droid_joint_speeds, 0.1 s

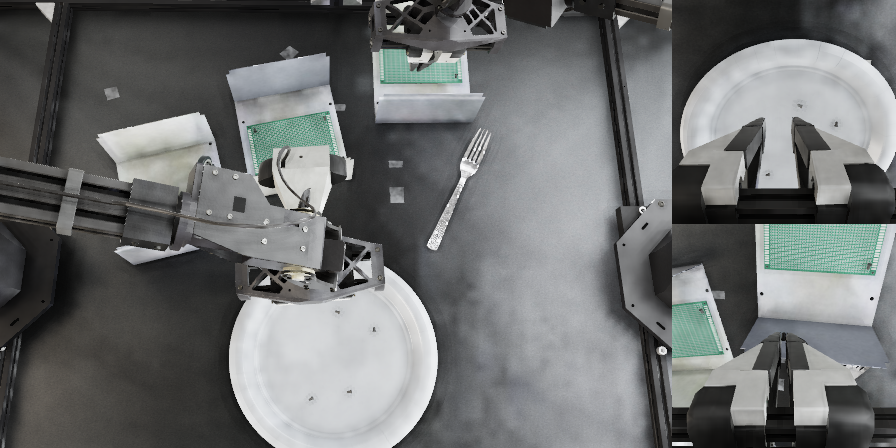R joints -36 14 6 0 61 51, 257 -98 111, 7 12 -99, 6 -99 -11, 3. L joints -5 19 4 2 66 -99, -24 28 90, 3 -3 -100, 7 -100 3, 19. Camera -161 11 788, 29 -1 -96, 0 -100 1

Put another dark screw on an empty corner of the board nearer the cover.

[-0.06, 0.17, -0.10, 0.01, -0.07, -0.02, 1.00, -0.05, 0.21, -0.25, -0.04, 0.06, 0.01, 0.69]
